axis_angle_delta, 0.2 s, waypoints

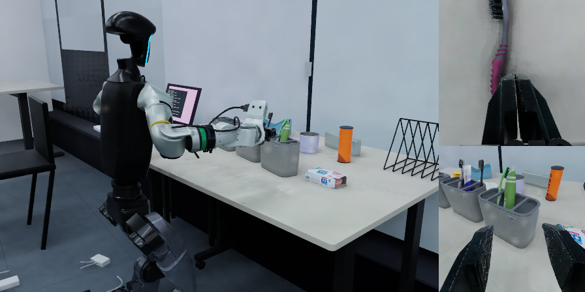R 276 -286 174, 88 46 -15, 46 -89 -2, 45. L 238 423 23, 37 33 -87, 65 -76 -1, 0. Camera -510 -1138 450, 56 78 -27, 81 -59 -1

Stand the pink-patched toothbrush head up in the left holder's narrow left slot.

right position: 0.0 0.0 0.0; rotation: -0.79 -0.02 0.62 0.1; gripper: 4.5
left position: -0.4 2.5 2.6; rotation: 0.49 -0.64 -0.59 4.0; gripper: 1.5
